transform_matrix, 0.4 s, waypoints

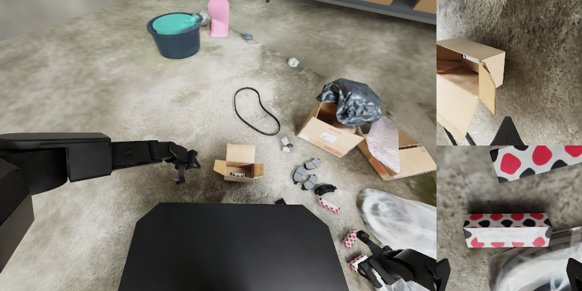R 121 -532 61, -17 -8 -98, 40 -91 1, 98. L 474 135 156, -2 -58 -82, 1 82 -58, 0. Base. Camera 216 27 774, 51 3 -86, 2 -100 -2
right matrix: 0.900 0.404 -0.166 0.121 0.396 -0.915 -0.080 -0.532 -0.184 0.007 -0.983 0.061; gripper: 0.098
left matrix: -1.000 0.010 -0.016 0.474 0.018 0.817 -0.577 0.135 0.007 -0.577 -0.817 0.156; gripper: 0.000
base: 0.000 0.000 0.000

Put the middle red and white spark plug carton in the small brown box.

right matrix: 0.898 0.407 -0.167 0.126 0.400 -0.913 -0.075 -0.530 -0.183 0.000 -0.983 0.022; gripper: 0.100
left matrix: -1.000 0.009 -0.016 0.474 0.017 0.817 -0.577 0.135 0.007 -0.577 -0.817 0.156
base: 0.000 0.000 0.001
